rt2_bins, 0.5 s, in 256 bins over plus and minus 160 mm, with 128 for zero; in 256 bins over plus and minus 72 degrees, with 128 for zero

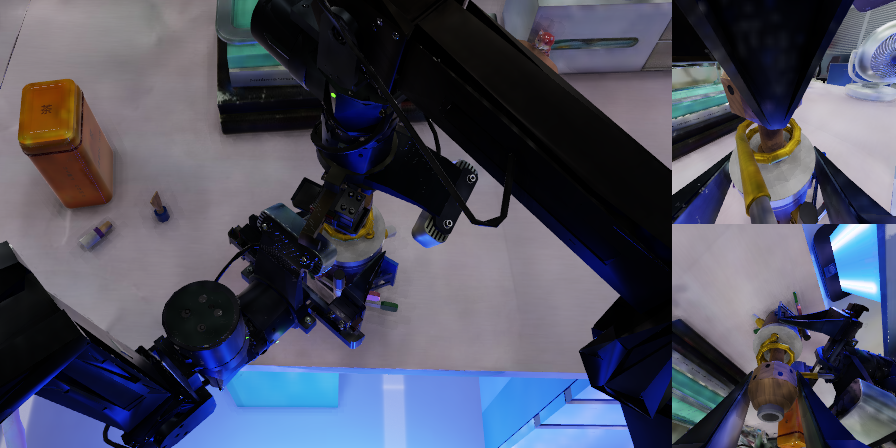R 314 -3 163, 5 5 -100, -89 46 -2, 45. L 311 -2 94, 74 -67 -8, -67 -74 0, 73. Camera 6 3 682, 48 1 -88, 0 -100 -1

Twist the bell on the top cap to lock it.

0 129 128 128 129 128 127 51 129 129 129 128 129 128 160
